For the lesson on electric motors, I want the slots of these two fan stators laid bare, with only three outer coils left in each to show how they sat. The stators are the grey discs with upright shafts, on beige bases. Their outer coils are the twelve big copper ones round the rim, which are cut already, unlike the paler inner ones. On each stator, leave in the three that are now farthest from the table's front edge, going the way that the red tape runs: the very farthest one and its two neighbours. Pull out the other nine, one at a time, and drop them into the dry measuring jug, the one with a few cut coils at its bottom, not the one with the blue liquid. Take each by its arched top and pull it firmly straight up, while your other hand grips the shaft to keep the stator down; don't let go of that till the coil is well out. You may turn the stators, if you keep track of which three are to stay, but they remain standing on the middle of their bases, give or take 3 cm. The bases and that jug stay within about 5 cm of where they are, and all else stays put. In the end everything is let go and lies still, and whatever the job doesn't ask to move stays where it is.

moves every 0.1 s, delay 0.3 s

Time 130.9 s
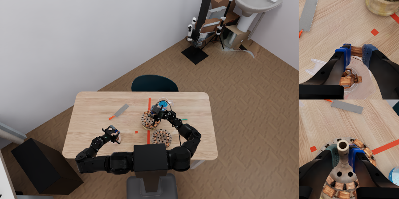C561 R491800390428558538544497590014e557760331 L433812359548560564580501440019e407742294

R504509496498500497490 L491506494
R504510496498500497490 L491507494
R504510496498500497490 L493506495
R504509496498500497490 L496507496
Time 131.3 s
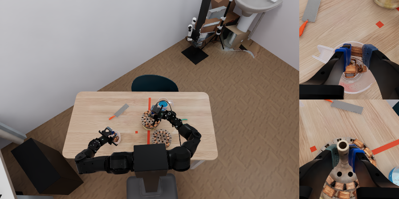C561 R491800389428558538544497590014e557760331 L428814357545562565582502442019e406742294

R504509496498500497490 L498508496
R504510496498500497490 L499509497
R504510496498500497490 L499507497
R504509496498500497490 L500504498
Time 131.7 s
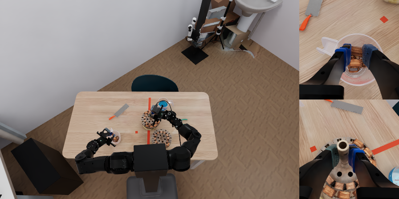C561 R491800389428558538544497590014e557760331 L426816356544562565582502443019e407742294

R504509496498500497490 L500502498
R504509496498500497490 L501501498
R504509496498500497490 L501501498
R504509496498500497490 L501501498
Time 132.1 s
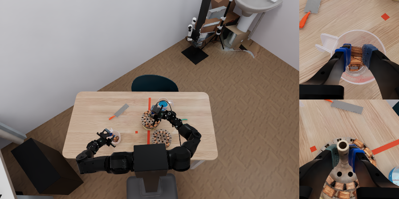C561 R491800389428558538544497590014e557760331 L425817356544562565582502443019e407744294

R504510496498500497490 L500501498
R504509496498500497490
R504509496498500497490
R504509496498500497490
R504509496498500497490
R504510496498500497490 L500500500500499500514
R504509496498500497490 L500500500500499500514
R504509496498500497490 L505495501500499500511
R504509496498500497490 L510488504
R504509496498500497490 L521489506500499500500
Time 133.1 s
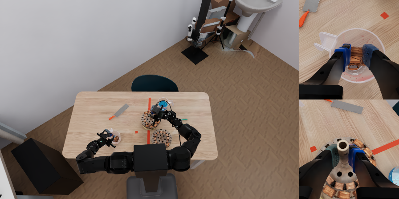C561 R491800389428558538544497590014e557760331 L425818355544562564582502442030e407743294

R504510496498500497490 L527492509501497500500
R504509496498500497490 L535495510501497498500
R504509496498500497490 L537498510501497498500
R504509496498500497490 L538500510501498498500
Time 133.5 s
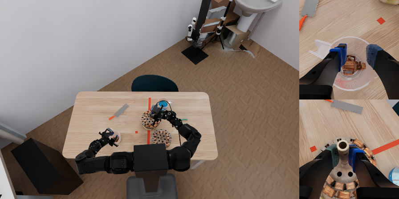C561 R491800389428558538544497590014e557760331 L432815357542562566583503444031e407743294

R504509496498500497490 L539499511501498498500
R504510496498500497490 L538499511501497498500
R504510496498500497490 L539498512502498497500
R504509496498500497490 L539498511501498497500
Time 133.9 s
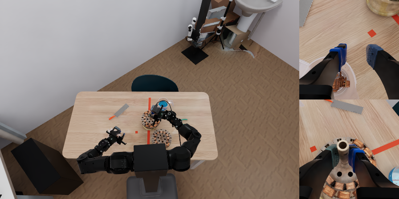C561 R491800389428558538544497590014e557760331 L445816360539563567585503448031e408747295

R504509496498500497490 L539498512501498498500
R504509496498500497490 L540498511502498498500
R504509496498500497490 L540498511502498498500
R504510496498500497490 L541498510501498497500
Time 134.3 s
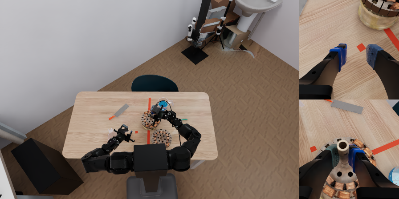C561 R491800389428558538544497590014e557760331 L457816364537561570587502452031e412753297

R504509496498500497490 L540498511501498498500e522524508
R504509496498500497490 L526498507e516516504
R504509496498500497490 L522499507501498498500
R504509496498500497490 L518503507
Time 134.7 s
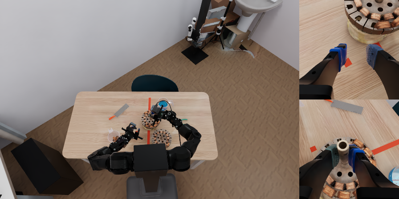C561 R491800389428558538544497590014e557760331 L470816368535560572589502455031e417760301

R504510496498500497490 L523502507500498498500
R504509496498500497490 L515500505
R504509496498500497490 L511502505
R504509496498500497490 L508504505
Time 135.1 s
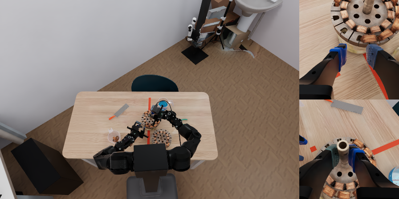C561 R491800389428558538544497590014e557760331 L480816371535558574590501457031e424766303

R504510496498500497490 L509504505
R504510496498500497490 L508503505501499500500
R504509496498500497490 L506504505
R504509496498500497490 L505505504
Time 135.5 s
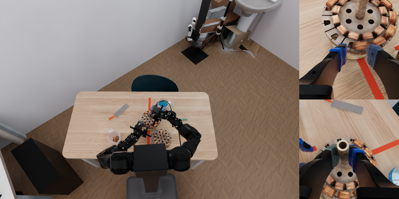C561 R491800389428558538544497590014e557760331 L484817373535558574590500457031e427768305

R504509496498500497490 L504504505
R504509496498500497490 L504504505
R504509496498500497490 L503502503
R504509496498500497490 L502500502
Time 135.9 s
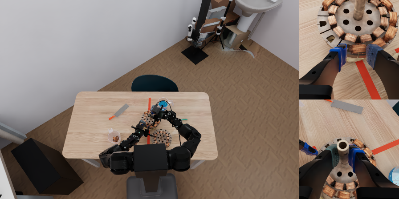C561 R491800389428558538544497590014e557760331 L485819374534558574591501458031e429770306

R504510496498500497490 L501499502
R504509496498500497490
R504509496498500497490
R504510496498500497490
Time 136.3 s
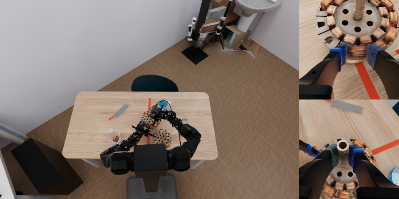C561 R491800389428558538544497590014e557760331 L486820375534557574591501458031e430770307

R504509496498500497490
R504509496498500497490
R504510496498500497490
R504509496498500497490 L500502500
R504509496 L500505499499501501500
R504509496 L500505499
R504509496 L500503500
R504509496 L501501500500500500470
R504509496 L501501499500500500470
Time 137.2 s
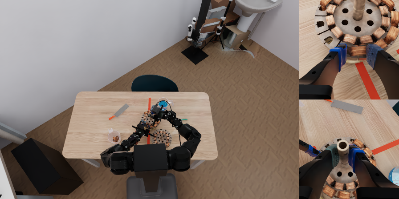C561 R491800389428558538544497590014e557760331 L486821375534558574591501458031e431770307

R504509496 L499501499500499500482
R504509496 L499501499500499500483
R504510496498500497490 L500496502501499500483
R504510495498500497490 L501491504503499499490
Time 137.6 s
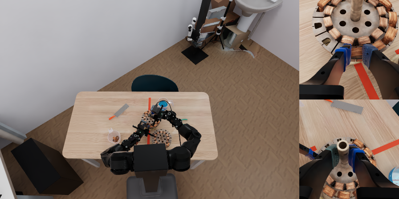C561 R491800389428558538544497590014e557760331 L487821375535557574590501457019e431770307

R506512495498500496490 L503484509506500497490
R507515494497499495490 L506478511509501496490
R507515494497499495490 L506472511509501496490
R507514494497500495490 L505466511509500497490
R505511495498500496490 L492469503505501498490
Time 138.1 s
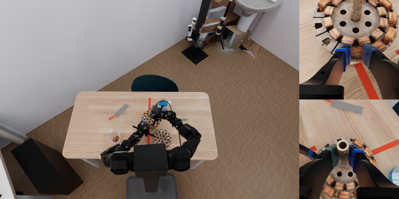C561 R491800389428558538544497590014e557760331 L487820375535557574590501457019e431770307

R503509496499500498490 L476483491
R498498500500500502490 L463494488498501502490
R493488503502501507490 L462501486496502502490
R490479506503501511490 L460504486496501502490
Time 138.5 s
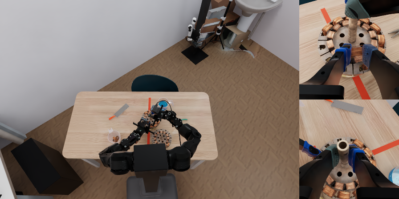C561 R491800389427558538544497590014e557760331 L486808377538548579589502455019e427767306

R489471509505502514490 L460503488497501502490
R489466509505506513490 L461504487497502503490
R488458510506510514490 L461504487497501502490
R488460509507515513490 L461504487498501502490e486482484
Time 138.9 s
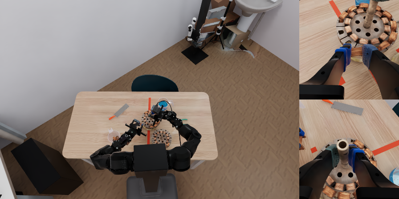C561 R491800389426556538545498589014e558761330 L473809372540552575588501452019e418760301

R489466509508519511490 L461505487497501503490e488482485
R493474508507520508490 L460506487497501503490
R494478506506518507490 L460505487497501502490
R493475508507518507490 L459505487497501503490
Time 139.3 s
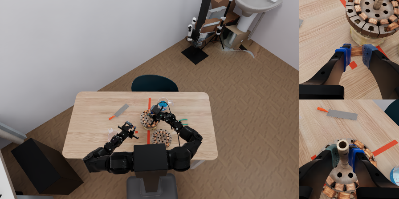C561 R490796390431552550557499582014e559762328 L462809368543554572586501449019e412754297

R492472511509519507490 L460504487497501503490
R490469511510519507490 L461504488497501503490
R490469510510518507490 L462503489497501503490
R492470510510518506490 L466503490498501503490
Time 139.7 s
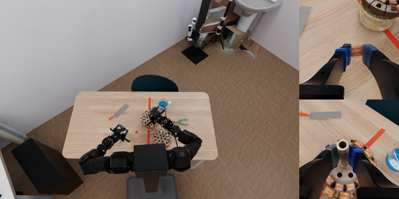C561 R491797390450553568580497561014e558766324 L446811362544558568584501445019e408747293

R494470511511518505490 L470503491
R495471510512518504490 L477505492498500502490
R495472509512518503490 L481505493
R494472508511515503490e467521485 L485505495499501501490
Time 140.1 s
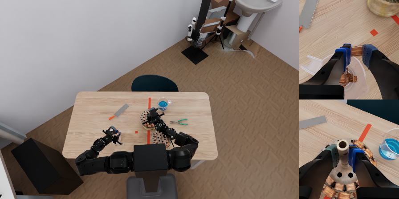C561 R492796390470553580593496537014e552770322 L434812358544560566583501444019e407743292

R494473509510513505490 L487505495
R494485507508507505490 L490505497
R494496505506503504490 L494505498
R499499504503502502490e486508487 L496506498
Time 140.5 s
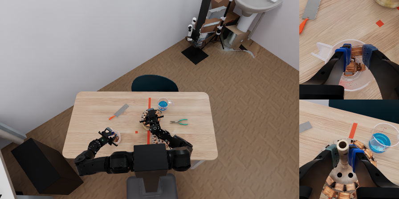C561 R492795390487551585598493520014e545775319 L429814356544562565582502443019e407742292

R502495504502502502490e486507486 L499505498
R502495502501502502490 L499503499
R501497501501502502490 L500502499
R501499500500501501490 L500503499
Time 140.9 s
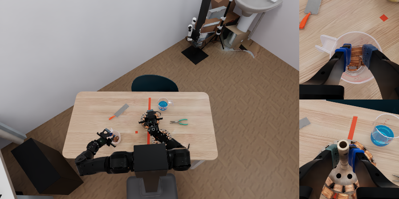C561 R491800389488555583599496517014e540778314 L426816355543563565582502443019e407743292

R501501499499501501490e490504490 L500503499
R502502499498501501490e488504489 L500503499
R502504498498502501490 L500503500
R500504498498502502490 L500502499
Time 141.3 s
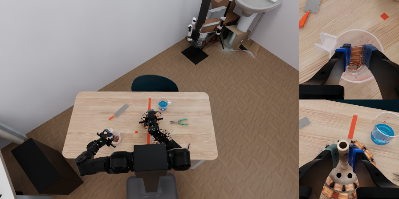C561 R491800389488556582599497517014e537779312 L425817355543563565582502443019e407744292

R500502499499502501527
R500498500501502501527
R500498501501501501521e494501496
R500498502501501501505e494501496
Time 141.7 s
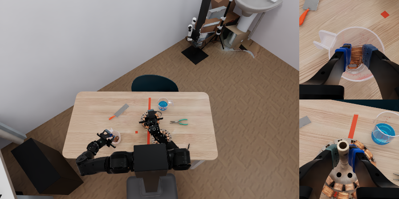C561 R491800389488556582599497517016e535780309 L425818355543563565582502443019e407745292

hold
hold
R499498501
R499498501
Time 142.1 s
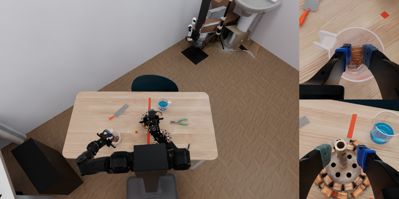C561 R492800389489556582599497515040e534780308 L425818355543563565582502443019e407745292

hold
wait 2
R500500500501496500500 L500500501499500500514
R500500499500492500500 L500501501499500500514
R501500499500487500500 L505495502500501500512
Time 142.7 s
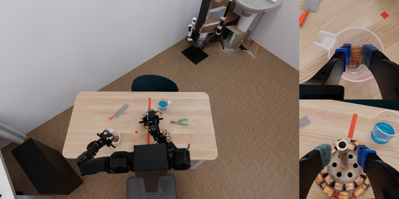C561 R492800389489556582599498515040e534780308 L425818355543563565582502443019e407745292

R503499500501485499500 L509488504
R505499501501485499500 L522488508501503499500
R505499501501485499500 L528492512501505500500
R504497502501484499500 L534496514501506499500
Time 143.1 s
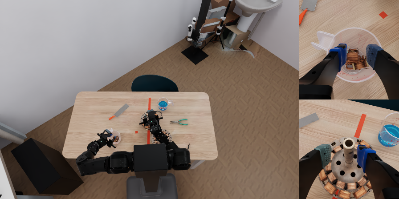C561 R490801387474557578595499532040e538780309 L428817355545563563581500442031e407745292

R504498502501484499500 L537497516502505498500
R505498503502487499492 L538498516502505498500
R506499503501491498492 L539498515502506498500
R505499503501494499485 L538498516502506498500
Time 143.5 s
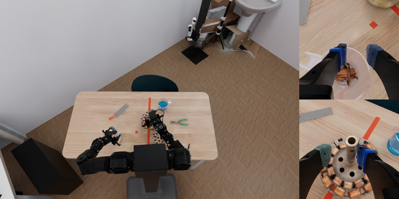C561 R489800386456556570584500554040e543778310 L438815359548563561578501437031e408746294

R504498503501496499489 L538498516502506498500
R503499502500498499472 L539498515502506498500
R501499501500499500477 L539498515501506498500
R499500499500499500487 L538498515501505499500
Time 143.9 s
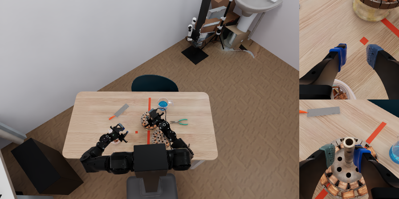C561 R490800387450556566579498561024e546777312 L451815365554561559573501432031e411752298

R499500499500499500487 L537498515502505499500
R502507497498499498487 L532500513501505499500
R504513494496499496490 L527500511501504499500
R503511494496499496490 L516499507
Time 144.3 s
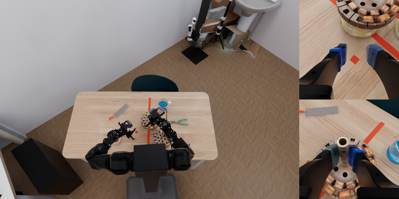C561 R491800388450556566579498561014e547777313 L465815370559559556568501427031e416758303

R502508495497499497490 L513501505500502499500
R502508495497499497490 L512504505500502500500
R502508496497499497490 L510502504
R502508495497499497490 L510502504500502500500
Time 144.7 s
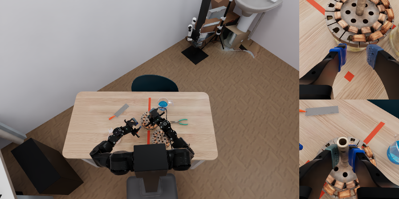C561 R491800388450557566579498561014e547777313 L472815374561557554566501425031e420761307

R502508495498499497490 L508503504
R502508496498499498490 L507503503
R502508496498500498490 L506502502
R502508496498500498490 L505504503500501500500
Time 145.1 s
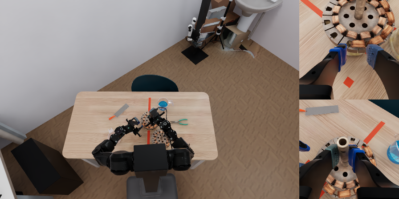C561 R491800388451557565579498562014e547777313 L476816375562557554565501424031e422762309

R502508496498500498490 L506504503
R502508496498500498490 L506505503
R502508496498500498490 L506504503
R502508496498500498490 L505505502
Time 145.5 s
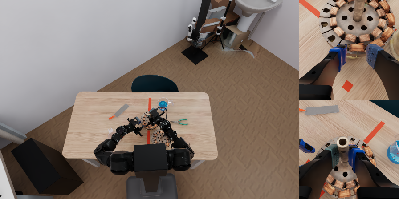C561 R491800388450557565579498562014e547776313 L478817376563557553564501423031e424764310

R501508496498500498490 L504503501
R502508496498500498490 L502501500
R502508496498500498490
R502508496498500498490
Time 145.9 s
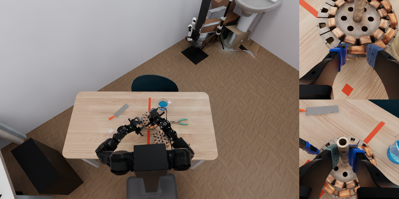C561 R491800388450557565579498562014e547776313 L479819377563557553564501423031e425764312

R502508496498500498490
R501508496498500498490
R502508496498500498490
R502508496498500498490
R501507496 L501503501
R501507496 L501506501
R501507496 L501506501
R501507496 L501504500
R501507496 L501503500
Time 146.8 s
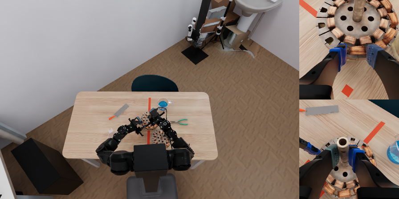C561 R491800388451557565579498562014e547776313 L479820377563557553564501423031e426765312

R501507496 L501503500
R501507496 L501502499499501501469
R501507496 L501501497499501501469
R501507496 L499501499500499501483
